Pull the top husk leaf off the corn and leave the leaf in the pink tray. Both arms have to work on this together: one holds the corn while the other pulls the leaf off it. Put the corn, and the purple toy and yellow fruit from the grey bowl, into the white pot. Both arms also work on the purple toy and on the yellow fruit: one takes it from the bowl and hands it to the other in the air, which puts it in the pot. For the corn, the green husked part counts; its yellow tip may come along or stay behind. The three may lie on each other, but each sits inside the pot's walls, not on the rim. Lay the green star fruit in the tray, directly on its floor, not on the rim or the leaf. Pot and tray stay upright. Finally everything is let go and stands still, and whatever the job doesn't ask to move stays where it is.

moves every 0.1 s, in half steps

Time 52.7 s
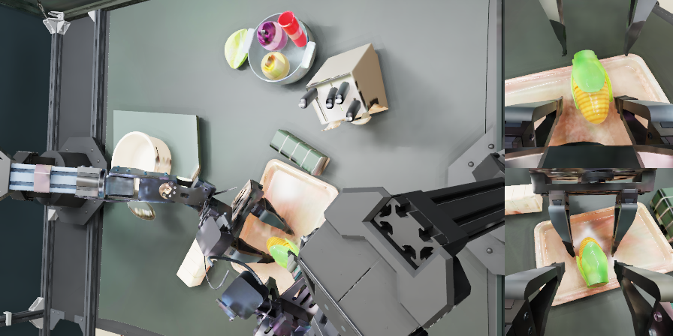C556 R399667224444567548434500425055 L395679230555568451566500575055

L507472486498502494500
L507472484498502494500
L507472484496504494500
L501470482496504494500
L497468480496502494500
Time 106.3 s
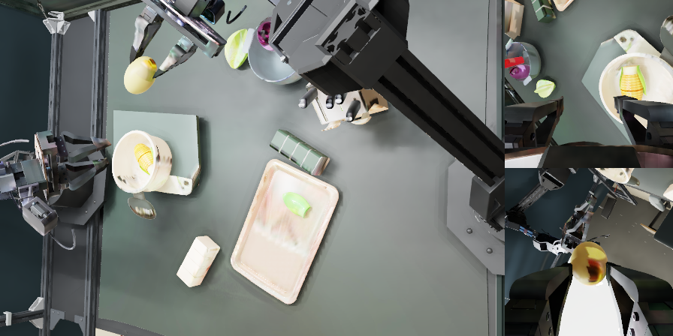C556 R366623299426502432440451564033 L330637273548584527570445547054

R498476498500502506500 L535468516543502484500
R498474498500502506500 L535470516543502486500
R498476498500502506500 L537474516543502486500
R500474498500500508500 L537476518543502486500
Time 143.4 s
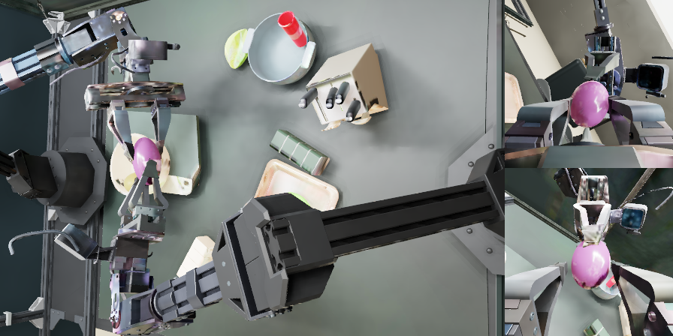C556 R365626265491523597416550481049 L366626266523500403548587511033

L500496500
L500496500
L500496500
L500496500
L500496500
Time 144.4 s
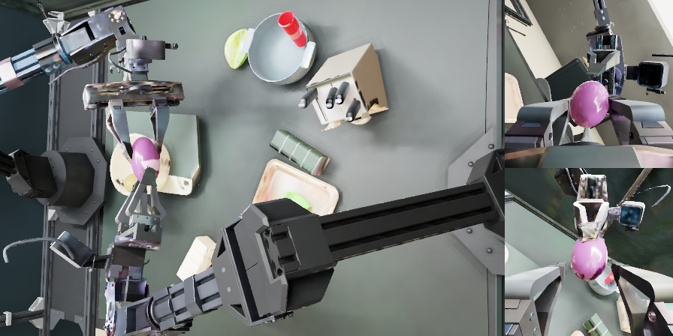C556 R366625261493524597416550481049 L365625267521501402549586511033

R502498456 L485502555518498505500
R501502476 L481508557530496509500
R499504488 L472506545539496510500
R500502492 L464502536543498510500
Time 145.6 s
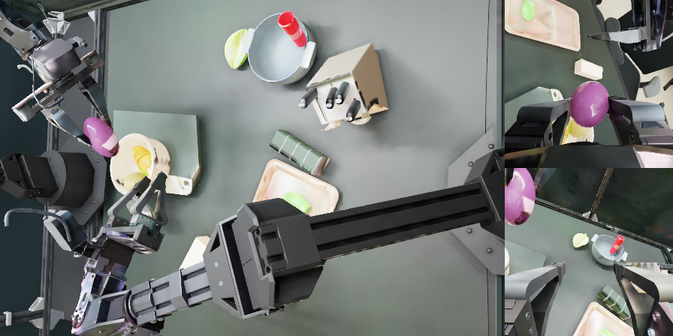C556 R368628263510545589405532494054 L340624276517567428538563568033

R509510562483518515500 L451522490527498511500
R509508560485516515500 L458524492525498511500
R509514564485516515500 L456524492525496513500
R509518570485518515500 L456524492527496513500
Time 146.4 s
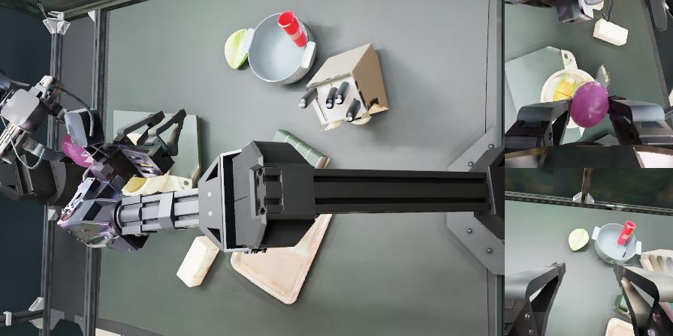C556 R369636286519563575402518510054 L326627272513588454535540585033

R509526572485518515500 L464536494527498513500
R509526572485518515500 L466536494527498513500
R509528572483518515500 L470540495529496513500
R507530570483518517500 L474542495531496513500
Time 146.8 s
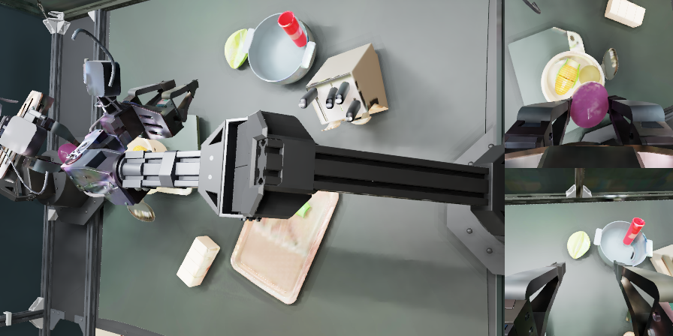C556 R371643301522573565403511521054 L319630270509596472532524592033

R505530564483518517500 L476542497529498513500
R503536560483520517500 L480548499531500513500
R501542554481522517500 L484552503533498512500
R500540540485518513500 L488546503527498513500
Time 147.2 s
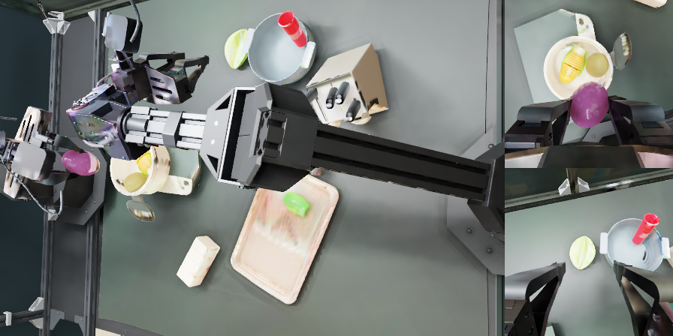C556 R372649313522581554405504532054 L315635268505599489532509594033

R499542528485516513500 L494550506521498511500
R497542516485516513500 L496554508514498509500
R497542512485516513500 L498554508512498509500
R498528508490510508500 L498544506508496510500
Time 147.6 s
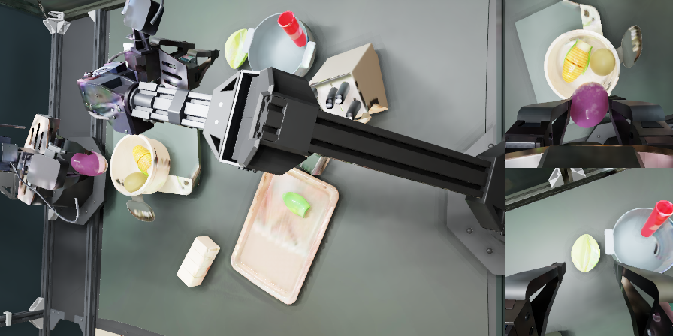C556 R372655317520587545409500541054 L314641269504600497532502595033

R498524502494504504500 L500532506504496508500
R498524496 L500524506502498508500
R498526494 L500522506502498508500
R502530494498502498500 L498520506502496508500
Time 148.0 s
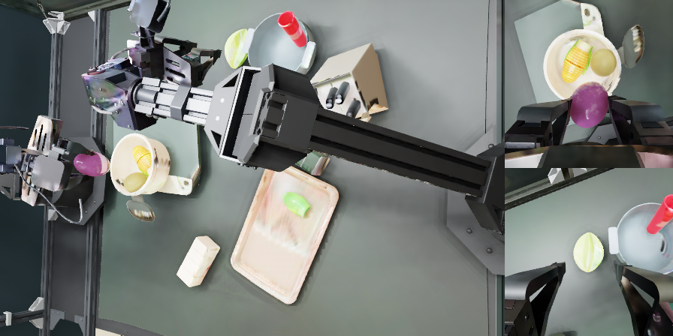C556 R371657317519588543409499542054 L314642268503600498532501595033

R504530496 L498520506502496508500
R504528496 L498520506502498508500
R504528496 L498520504502498508500
R504522494 L498520504502498508500
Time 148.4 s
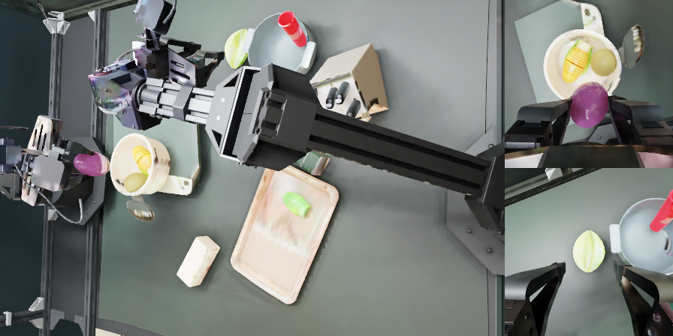C556 R371660317519588543409499542054 L314642269503600498532501595033

R504516496 L498520506502496508500
R506512496 L498520506502496508500
R506512496 L498520506502496508500
R504510496 L498520504502498508500
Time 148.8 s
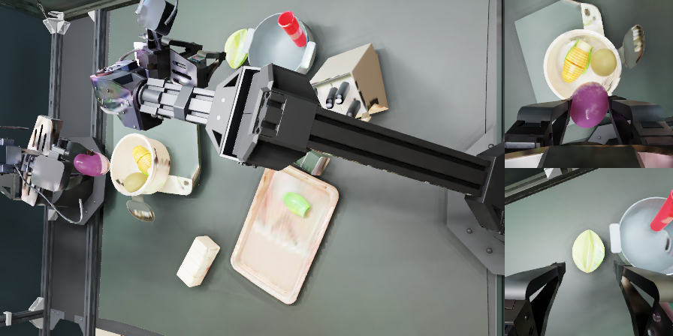C556 R371661317519588543409499542054 L314642269503600498532501595033

R504510496 L498520504502498508500
R504510496 L500516504
R504510496 L500514504
R504510496 L500512504
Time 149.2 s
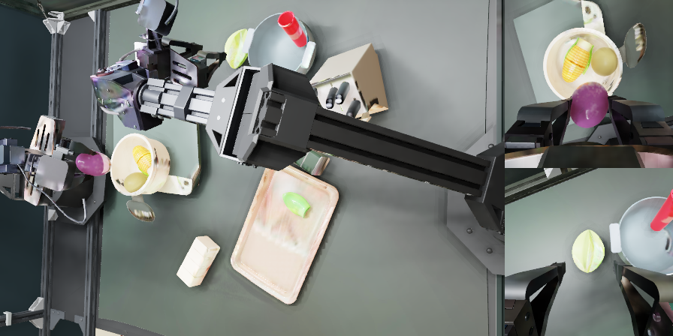C556 R371661317519588543409499542054 L314642269502600498532501595033

R504508496 L500512504
R504506498 L500512504
R502502498 L500512504
L500512504
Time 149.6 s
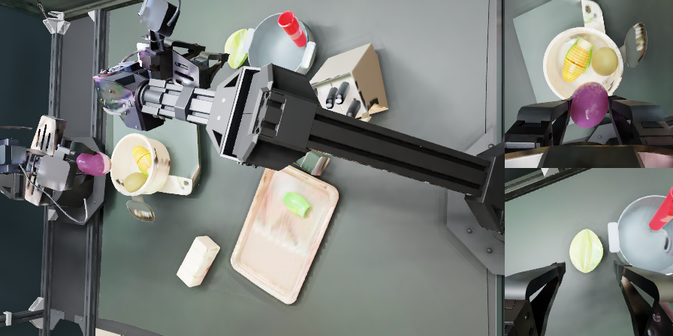C556 R372662317520588543409500543054 L314643269501600498532501595033

L500510502
L498506502
L498504502
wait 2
R500514500 L498514500
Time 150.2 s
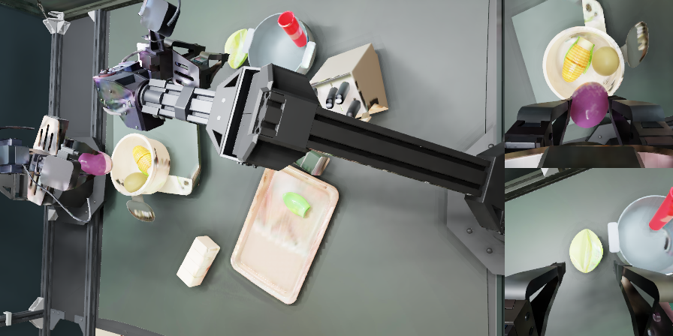C556 R372662317520588543409500543054 L314644269500600499531501595033

R500528498 L498524500
R500534500 L500526500
R500526500 L500520500
R500520502 L500516502
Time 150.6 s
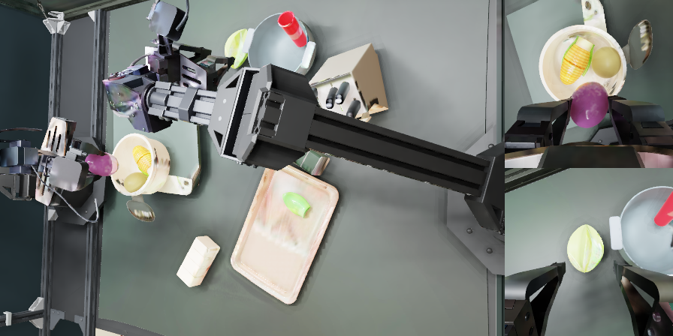C556 R372667316520588542409500542054 L314648269500600499531501595033

R500518502 L500514502
R500520502 L500514502
R502520502 L500514502
R502520504 L498514502
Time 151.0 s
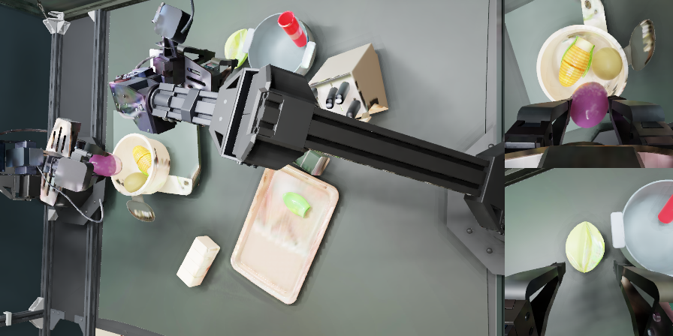C556 R372670316520588542409500542054 L314650269500600499532501595033

R502520504 L498514502
R502514504 L498510502
R502508504 L500506502
R502504504
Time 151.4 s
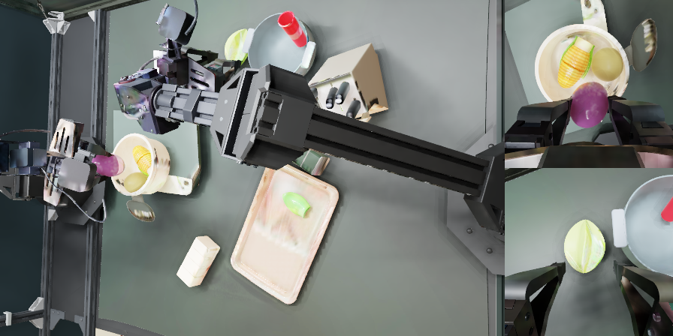C556 R372671316520588542409500542054 L314651269500600499532501595033

R502504504
R500502504
hold
R502502504
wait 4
R500510502 L498512502
R500520502 L498524500
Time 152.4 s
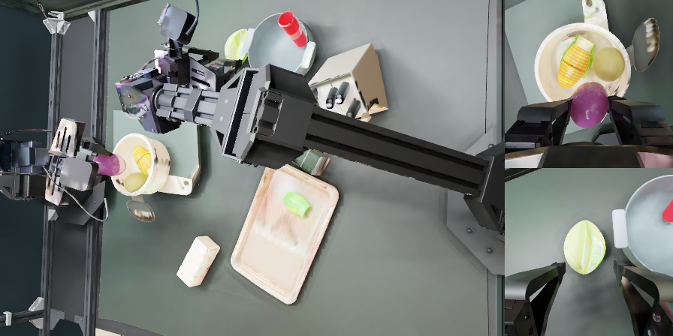C556 R372673316520588543409500542054 L314653269500600499531501595033

R500526500 L500530500
R500528500 L502532500
R500530500 L500534500
R500530500 L500534500
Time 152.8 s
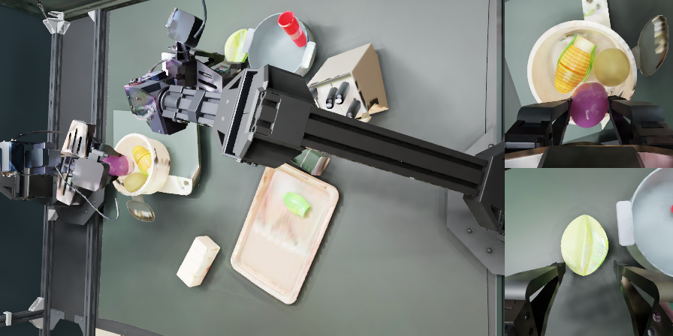C556 R372677316519588543409499542054 L314659269500600499531501595033

R500518502 L500522500
R504512500 L500510500
R502506500 L500502500500500500514
L500500500500500500508
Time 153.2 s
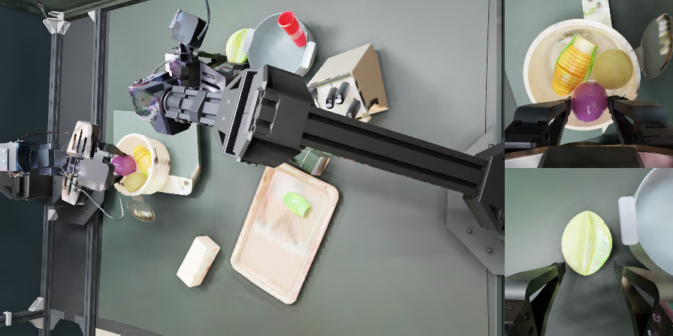C556 R372679317520588543409500542054 L314661269500600499531501595039

hold
hold
hold
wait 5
L500478500
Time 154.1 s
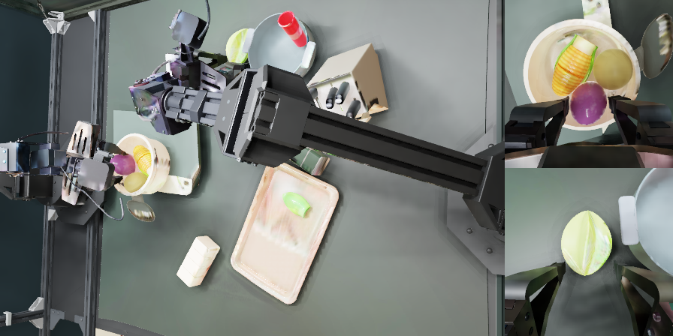C556 R372679317520588543409500542054 L314660269499600499531501595041

L500454500
L504434500
L508424500
L520426499
